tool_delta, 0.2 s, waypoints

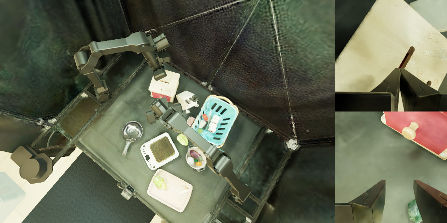R -29 874 246, -21 86 47, 95 6 32, 28. L -28 814 433, 37 90 -23, 24 -34 -91, 0. Camera 971, 0 96 26, 100 0 0

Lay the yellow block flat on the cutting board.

R480506490497490455518
